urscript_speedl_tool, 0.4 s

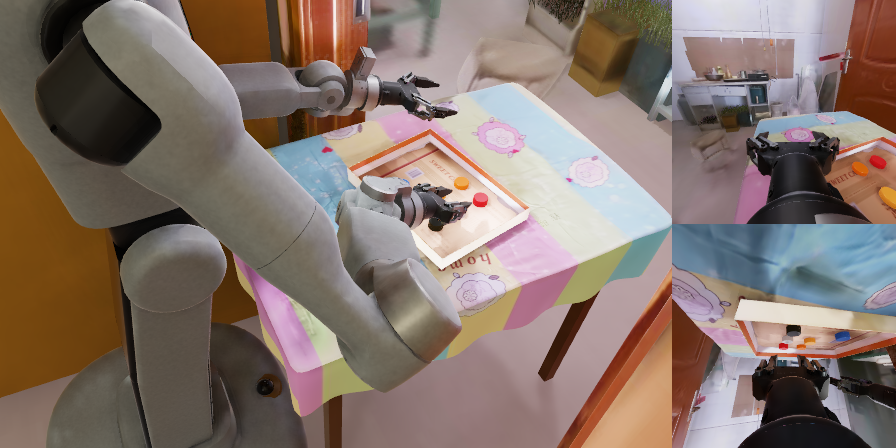R 238 840 831, 64 48 61, -69 0 72, 45. L 244 794 1094, 93 27 25, 26 0 -97, 102. Camera 896, 0 74 67, 100 0 0

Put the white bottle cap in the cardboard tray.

speedl(in_tool([-0.013, 0.010, -0.228, 0.00, 0.00, 0.00]), a=5) # right
rq_move(139) # right
speedl(in_tool([0.000, 0.000, 0.000, 0.00, 0.00, 0.00]), a=5) # left
rq_move(0) # left
